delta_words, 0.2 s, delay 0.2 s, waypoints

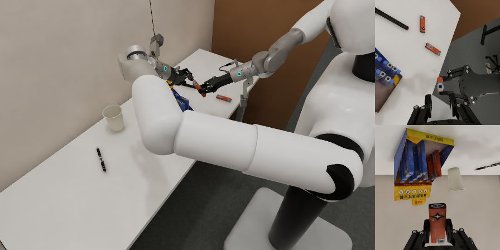R 54 556 713, -86 51 11, -18 -9 -98, 24. L -5 500 695, 55 64 53, 79 -61 -8, 29. Camera 750, -1 74 67, 100 1 0

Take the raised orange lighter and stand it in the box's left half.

R tipaway 0 close 24 L right 5 down 5 away 5 tipaway 0 open 1
